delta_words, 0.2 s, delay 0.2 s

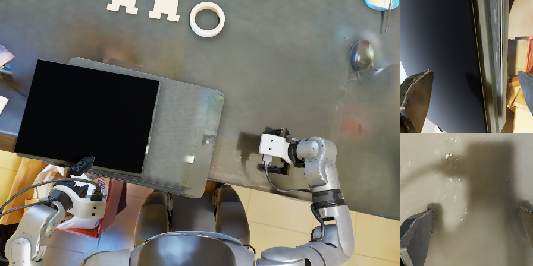R 210 851 65, -47 88 7, 19 3 98, 79. L -237 785 5, 27 80 53, -28 59 -75, 80. Camera 868, 4 99 13, 100 -4 0

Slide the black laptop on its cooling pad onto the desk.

R right 84 down 1 away 2 tipnear 1 cw 3 tipright 7 open 1 L left 113 down 1 away 24 tipnear 9 ccw 11 tipleft 17 open 1
